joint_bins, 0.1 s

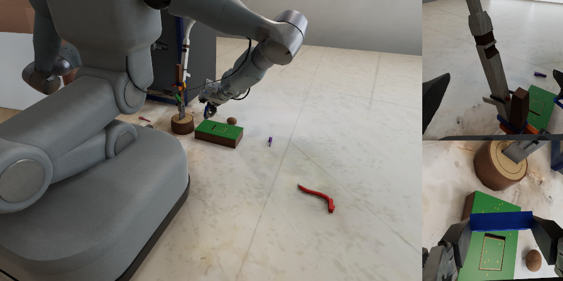R joints -61 19 -22 109 -16 3 -15, 326 -181 190, 38 56 -74, 81 18 56, 58. L joints -106 68 142 -123 -10 31 56, 424 69 453, 54 -80 -28, -82 -57 2, 101. Camera -670 -640 755, 76 33 -56, 40 -92 0

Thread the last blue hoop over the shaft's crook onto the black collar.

128 127 129 130 126 129 129 43 128 128 128 128 128 128 128 255
